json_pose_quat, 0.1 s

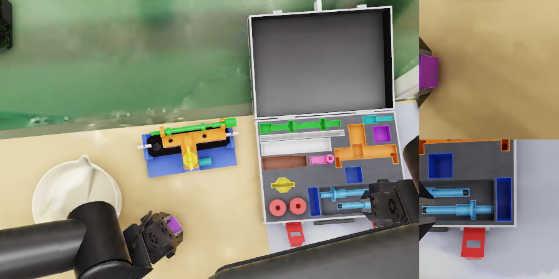R 109 -267 106, -3 -2 -100, -99 15 3, 14. L 150 148 25, 9 -23 -97, 91 43 -1, 34. Camera 190 50 904, 15 -3 -99, -22 -98 0
{"right": {"position": [0.109, -0.267, 0.106], "rotation": [0.018, 0.652, -0.758, -0.005], "gripper": 0.014}, "left": {"position": [0.150, 0.148, 0.025], "rotation": [0.103, 0.531, 0.838, -0.074], "gripper": 0.034}}

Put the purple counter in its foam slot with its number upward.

{"right": {"gripper": 0.013}, "left": {"position": [0.153, 0.147, 0.051], "rotation": [0.106, 0.531, 0.838, -0.073], "gripper": 0.000}}
